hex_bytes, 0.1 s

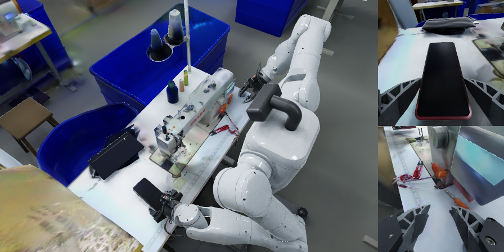R 281 1022 903, -65 72 -26, -41 -4 91, 43. L -150 1056 347, -61 61 50, 66 4 75, 77. Camera 1091, -1 82 58, 100 1 0

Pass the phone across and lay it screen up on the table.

7888B68148AE7EE72576A7E17F483D80B8027F736C
